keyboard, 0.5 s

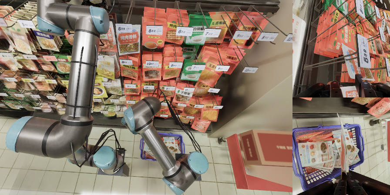R 24 1368 421, 58 80 -18, 77 -60 -22, 2. L -173 373 692, 43 70 58, -5 65 -76, 31. Camera 1941, 2 85 53, 100 -2 0

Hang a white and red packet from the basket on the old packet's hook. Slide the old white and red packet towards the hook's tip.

R> a16 r24 w4 i1 j4 x1 L> a6 s22 i4 l2 x1
